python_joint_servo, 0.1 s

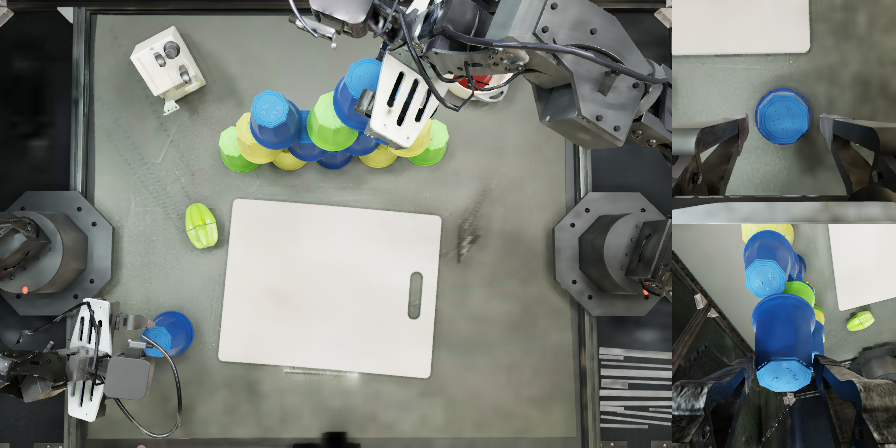R joints -22 7 -25 -2 85 2, 180 -42 330, 15 37 -91, -92 39 0, 50. L joints -52 -30 56 22 51 -55, -138 277 108, -5 -40 -91, -99 10 1, 54. Camera 2 1 850, 5 -1 -100, 0 -100 1
right.servo_j([-0.387, 0.117, -0.436, -0.033, 1.477, 0.034])
right.gripper.move(0.050)
left.servo_j([-0.900, -0.526, 0.972, 0.391, 0.887, -0.966])
left.gripper.move(0.054)

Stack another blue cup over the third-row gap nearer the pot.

right.servo_j([-0.387, 0.114, -0.423, -0.032, 1.469, 0.033])
right.gripper.move(0.036)
left.servo_j([-0.908, -0.507, 0.983, 0.405, 0.871, -0.983])
